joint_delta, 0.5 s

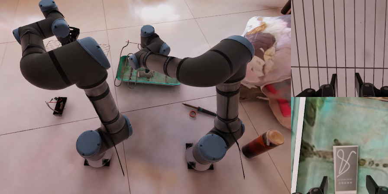R joints -49 -117 -95 -57 90 125, 560 30 69, 1 0 -100, -99 -11 -1, 64. L joints -56 -106 -91 -73 90 127, 563 501 192, 0 0 -100, -100 6 0, 32. Camera -187 25 985, 49 0 -87, 3 -100 1

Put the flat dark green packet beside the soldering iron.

R501476484539500501499 L500500500500500500468
